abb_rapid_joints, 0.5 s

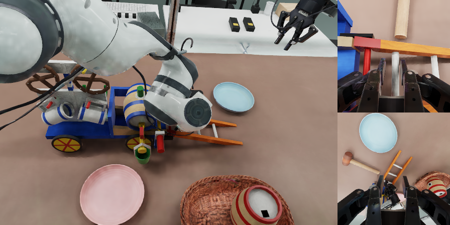R joints 17 8 -6 -98 19 101 68, 557 -327 353, -16 30 -94, -87 -49 -1, 36. L joints -31 34 -26 -114 84 142 -121, 434 22 68, 58 -4 -82, -1 -100 4, 23. Camera -107 182 745, 65 -14 -75, -9 -99 10
T_ROB_R: MoveAbsJ [16.5,7.8,-6.1,-98.4,19.2,101.1,68.0], vmax, fine, tool0;
T_ROB_R: g_MoveTo 36.2;
T_ROB_L: MoveAbsJ [-30.7,33.7,-25.9,-114.1,84.3,142.4,-120.8], vmax, fine, tool0;
T_ROB_L: g_MoveTo 23.2;

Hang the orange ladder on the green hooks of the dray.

T_ROB_R: MoveAbsJ [16.6,7.8,-6.2,-98.5,19.2,101.2,68.0], vmax, fine, tool0;
T_ROB_R: g_MoveTo 36.0;
T_ROB_L: MoveAbsJ [-31.1,35.6,-25.7,-112.1,84.6,142.2,-120.7], vmax, fine, tool0;
